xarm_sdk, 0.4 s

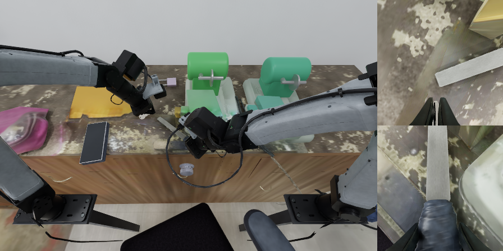R 212 -3 24, 41 43 -81, 72 -69 0, 33. L 332 148 61, 22 -38 -90, -90 -44 -3, 7. Camera -80 6 535, 58 0 -81, 0 -100 0
right.set_servo_cartesian([211.8, -3.1, 23.9, -179.9, -36.0, 46.3])
right.set_gripper_position(289)
left.set_servo_cartesian([332.1, 147.8, 60.8, -177.9, -25.9, -64.8])
left.set_gripper_position(59)

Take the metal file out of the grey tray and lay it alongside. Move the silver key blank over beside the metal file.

right.set_gripper_position(136)
left.set_servo_cartesian([271.6, 168.6, 69.3, -174.3, -28.7, -81.6])
left.set_gripper_position(0)
